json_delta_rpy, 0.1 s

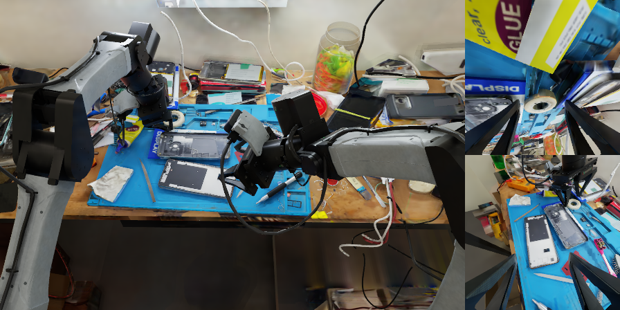R 345 -4 93, 31 74 -60, 92 -39 0, 79. L 537 157 32, 21 -24 -95, 97 19 17, 68. Camera -123 -5 703, 62 0 -78, 0 -100 -1

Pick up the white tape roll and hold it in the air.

{"right": {"position": {"x": -0.4, "y": -0.1, "z": -0.4}, "rotation": {"roll": 0.2, "pitch": 0.3, "yaw": 0.1}}, "left": {"position": {"x": 0.0, "y": 0.0, "z": 0.4}}}
